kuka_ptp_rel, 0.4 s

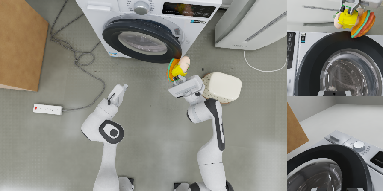R joints 3 32 9 -78 129 123 -144, 805 -27 529, 58 73 36, 26 -59 76, 18. L joints 9 3 -8 -97 -76 149 -141, 712 239 628, 83 -49 -26, -23 13 -97, 0. Camera 595 139 1452, 10 1 -99, 10 -100 0

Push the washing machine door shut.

R: PTP_REL {A1 1.34, A2 7.06, A3 -1.66, A4 11.22, A5 -2.32, A6 1.67, A7 4.42}
R: GRIP(4.1)
L: PTP_REL {A1 -0.20, A2 0.05, A3 0.29, A4 0.07, A5 0.00, A6 -0.07, A7 0.00}
